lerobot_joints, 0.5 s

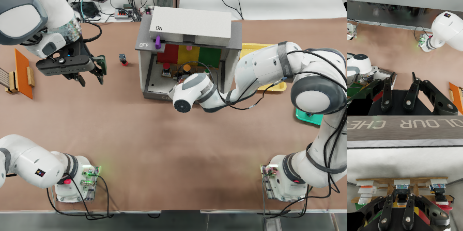R joints 30 33 29 -112 -96 120 -49, 501 -46 130, 82 -10 -56, 11 99 -1, 35. L joints -30 -33 -8 -118 -10 79 133, 236 289 492, -18 -2 -98, -15 99 0, 52. Camera -88 16 1042, 35 1 -94, 0 -100 -1
{"right_j1.pos": 29.8, "right_j2.pos": 32.8, "right_j3.pos": 29.1, "right_j4.pos": -111.8, "right_j5.pos": -96.4, "right_j6.pos": 120.1, "right_j7.pos": -49.0, "right_grip.pos": 41, "left_j1.pos": -30.3, "left_j2.pos": -32.9, "left_j3.pos": -8.0, "left_j4.pos": -118.2, "left_j5.pos": -10.0, "left_j6.pos": 78.9, "left_j7.pos": 133.4, "left_grip.pos": 62}

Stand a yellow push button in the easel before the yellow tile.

{"right_j1.pos": 29.8, "right_j2.pos": 33.4, "right_j3.pos": 29.1, "right_j4.pos": -111.5, "right_j5.pos": -96.2, "right_j6.pos": 120.3, "right_j7.pos": -49.2, "right_grip.pos": 66, "left_j1.pos": -30.3, "left_j2.pos": -32.9, "left_j3.pos": -8.0, "left_j4.pos": -118.2, "left_j5.pos": -10.0, "left_j6.pos": 78.9, "left_j7.pos": 133.4, "left_grip.pos": 61}
